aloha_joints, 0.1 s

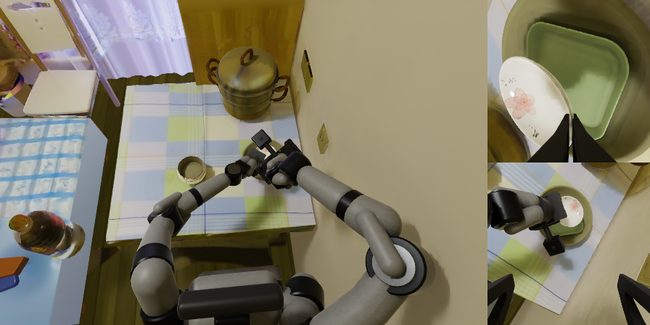R joints -134 47 -117 -109 114 36 11, 396 -152 369, 56 2 -83, 50 -81 32, 89. L joints -43 4 -64 -71 -40 15 -42, 542 -129 74, 41 -37 -83, -66 51 -55, 2. Camera -12 -24 1161, 46 -3 -89, -8 -100 -1
[-0.745, 0.078, -1.121, -1.243, -0.704, 0.270, -0.740, 0.02, -2.334, 0.823, -2.035, -1.895, 1.988, 0.622, 0.184, 0.99]

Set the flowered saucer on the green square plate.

[-0.693, 0.025, -1.109, -1.138, -0.748, 0.222, -0.687, 0.00, -2.334, 0.823, -2.035, -1.895, 1.988, 0.622, 0.184, 0.99]
